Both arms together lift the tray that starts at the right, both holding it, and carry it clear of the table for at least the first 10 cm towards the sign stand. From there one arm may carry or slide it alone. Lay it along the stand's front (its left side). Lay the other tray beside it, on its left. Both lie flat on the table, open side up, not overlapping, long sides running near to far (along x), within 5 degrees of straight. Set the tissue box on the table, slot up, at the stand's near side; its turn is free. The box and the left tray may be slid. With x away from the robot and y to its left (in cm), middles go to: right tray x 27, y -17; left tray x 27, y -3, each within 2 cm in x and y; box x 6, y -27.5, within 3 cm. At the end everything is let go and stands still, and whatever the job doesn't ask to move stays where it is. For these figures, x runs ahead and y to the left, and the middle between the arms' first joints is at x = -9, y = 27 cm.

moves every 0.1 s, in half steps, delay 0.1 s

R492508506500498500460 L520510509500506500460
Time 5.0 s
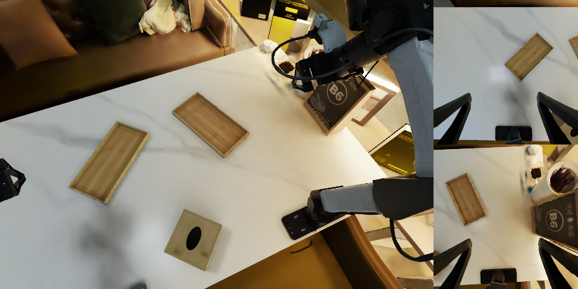C562 R559606348483588544593501536098 L394605277478588543591502542098

R482516511500496500460 L540520520502512501460
R460536524498492499460 L584540540504524501460
R438552538498488499477 L612548556509532503477
R423566552498488499486 L630550566515534505487
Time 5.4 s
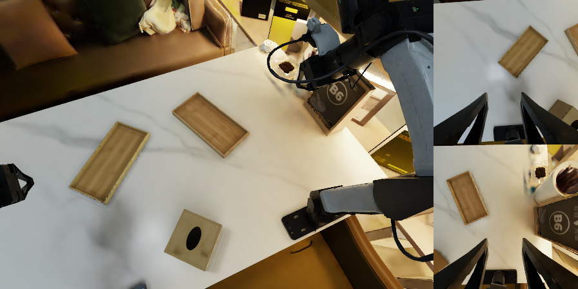C562 R554611349481589540591501541040 L407613282487590542596501528038

R420572561501488498500 L627548574518532504500
R416570566503490499500 L625548579520530503500
R415568568504490499500 L623548585521528501500
R413568569506490500500 L626548588521530501500
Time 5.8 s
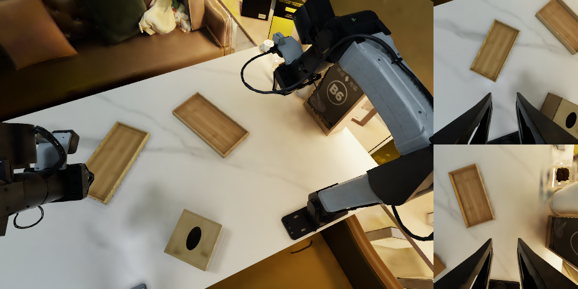C562 R540624357479591534587502549037 L430624290498589546600501503037

R413570567504488499500 L629550591522530499500
R411570567504488499500 L632558595520532498500
R412572565504488501500 L635558593518532496500
R410570564504488501500 L639556595519534494500
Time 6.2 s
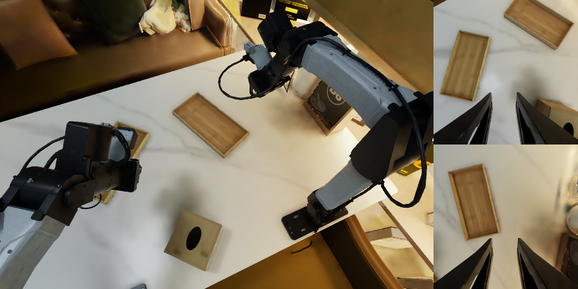C562 R527637365477593530583502556037 L452636301508587549598501481037

R408566565506486502500 L643554594519536494500
R404560568506486502500 L646556591520538492500
R402552570508484503500 L651554588520542492500
R405546567508484503500 L657546590520544490500
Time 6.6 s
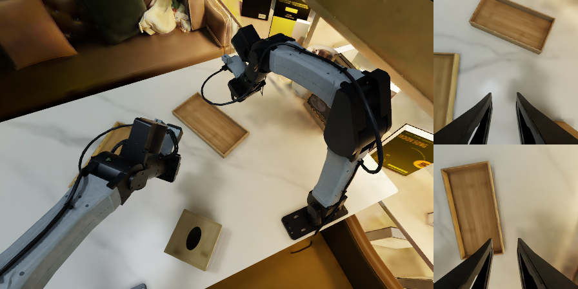C562 R514652373477594526578502562037 L472650313517586548593502464037

R409546560508484503500 L666534596522548486500
R422542549506484502500 L665522593523548483500
R430538543506484502500 L657520584520548484500
R443528535504488501500 L632514565516542484500
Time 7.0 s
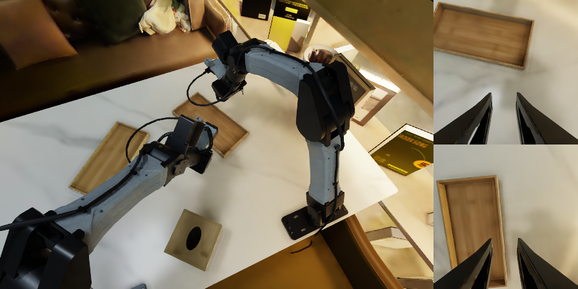C562 R503661381476594525574501567037 L493661325528584547584502446037

R452520530504488501500 L615510553513536486500
R459512520504490501500 L587502536511530487500
R466510514502492501500 L573496527510524489500
R475506506502494501500 L554492516508518490500
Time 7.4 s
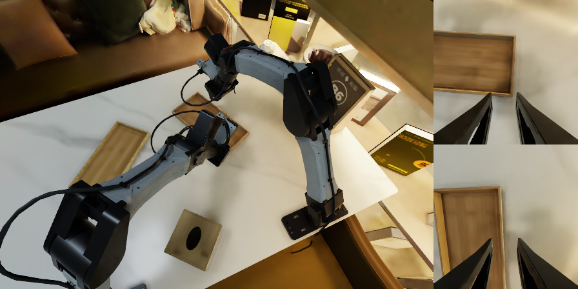C562 R498664384475593525572501569037 L505666332536582545577501436037

R482504504502494501500 L543488511507514492500
R487502502 L535486508505512493500
R487502502 L533486507505510493500
R487502502 L532488507505510493500
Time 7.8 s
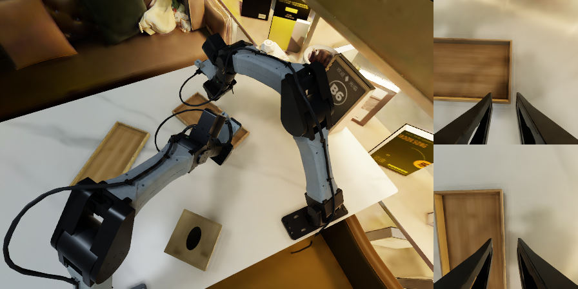C562 R497664385475593525571501570037 L506665333538580546576502435037

R487502502 L529494502502510494500
R487502502 L529494502502510494500
R487502502 L527494501502510494500
R491500501 L527496501502510494500
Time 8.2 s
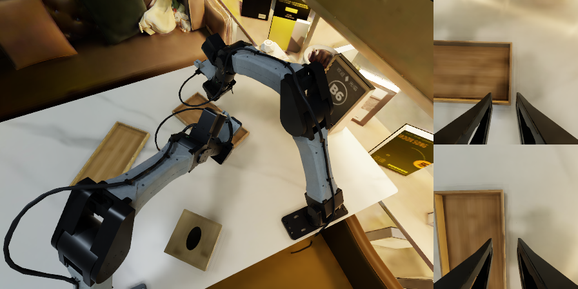C562 R496665385474593525571500571037 L507665333538580546576502435037

R496500501 L527494501502510494500
L527494501502510494500
L527494501502510494500
L527494501502510494500
L527494501502510494500
L527494501503508492500
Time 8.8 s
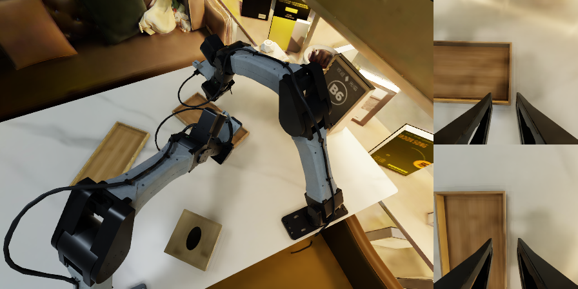C562 R495665385474593525570500571037 L507665333538580546575502434037

L525496502502508494500
L518496502502506494500
L513496505
L511494504
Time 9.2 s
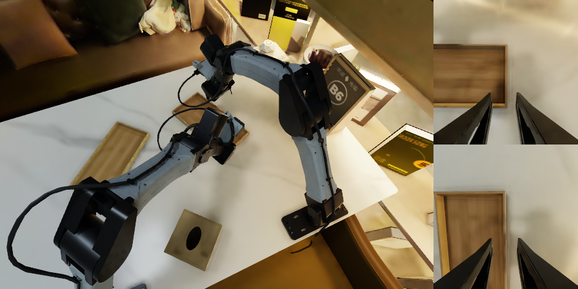C562 R495665385474593525570500571037 L509665332541580544573500432037

L511496506
L509494505
L509494505
L509496505
L509496505
L509496505
R500508500 L510504508
R500518500 L512512508
R500534500 L511528510
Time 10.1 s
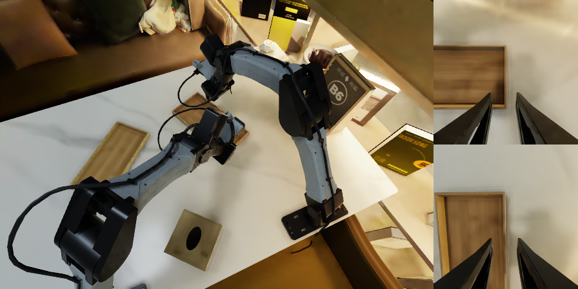C562 R495664385474593526570500571037 L509665333541579544573500432037

R503546497 L511534510
R507556492 L512534508
R508552488494502498500 L509526505
R508544490 L506524502
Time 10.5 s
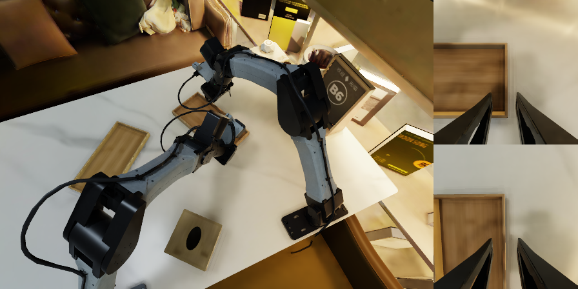C562 R495669386473593527570500571037 L510670334542579545573500432037

R508538490 L504522499
R507536492 L503526497
R508540488494502498500 L501534492
R508540488494502498500 L499538489
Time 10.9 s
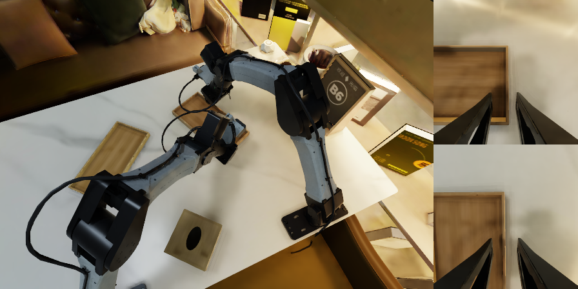C562 R494672387473592528570500571037 L511671336543578546573501432037

R511540487494502498500 L498542489
R511534487494502498500 L498536489
R509528486494502498500 L498530487
R510524489494502498500 L498524487
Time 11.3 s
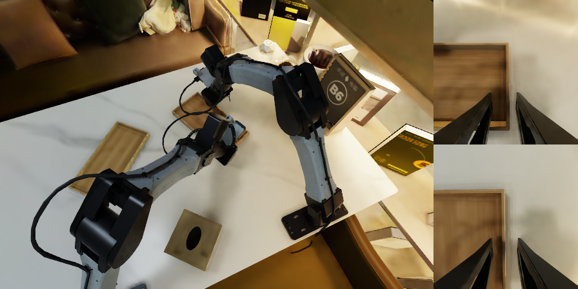C562 R494674387472592528570500571037 L511673336543578546573501432036

R511522487493502495500 L498522487
R512524485493502495500 L496522486
R512522485493502495500 L496522486
R512520485493502495500 L496522486
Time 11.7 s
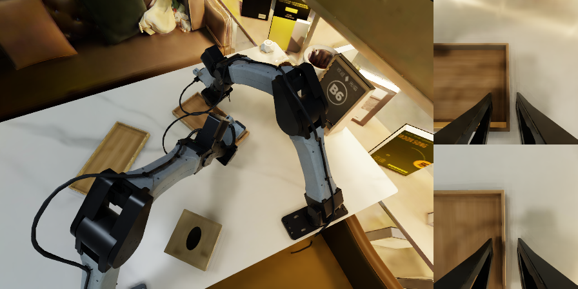C562 R494674387472592528570500571037 L511673336543577547573501432036

R511520487493502495500 L496522486
R511520487493502495500 L496522486
R511518487492502497500 L496522486
R511516487494502498500 L498520487
R511514487494502498500 L501512492
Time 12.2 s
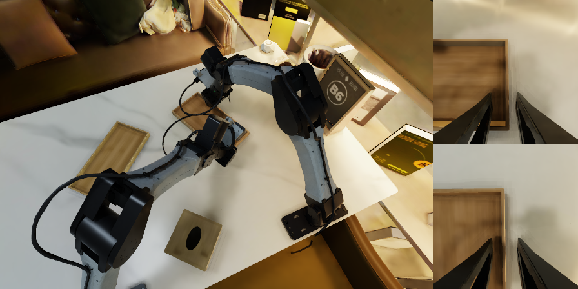C562 R494675386473592527570500571037 L511675335542578545573500432036

R511514487495502496500 L501506496
R511514487494502498500
R511514487494502498500
R511514487494502498500 L498504499
R511514487494502498500 L498504499
R511514487494502498500
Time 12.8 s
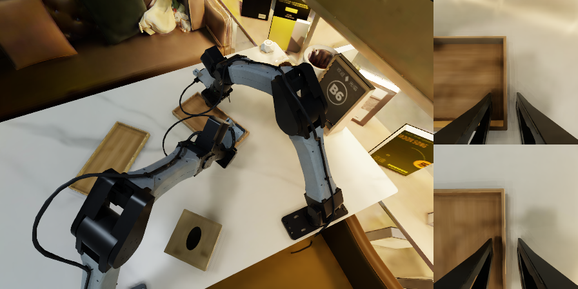C562 R494675386473592527570500571037 L511675334543578545573500431036

R510512489
R507506492 L498504499
R503500497 L498504499
hold
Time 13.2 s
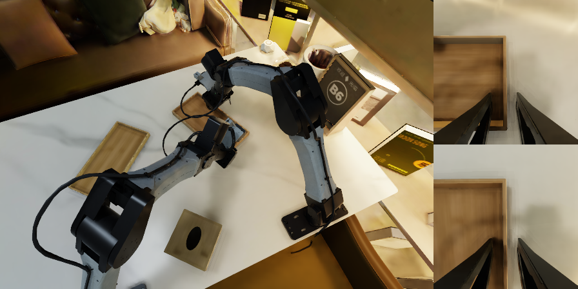C562 R495677385474593525570501571037 L511676334543579545572500431036

R500496500
R500496500
R502496501
R502496501500500500463 L500500500500500500463
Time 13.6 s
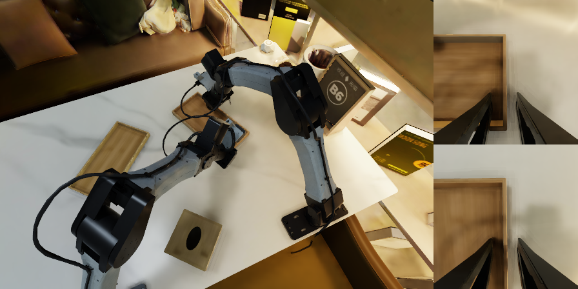C562 R495677385474593525570501571037 L511676334543579545572500431036

R502496501500500500463 L500500500500500500463
R500496500500500500485 L500500500500500500486
R501496498
R501496498
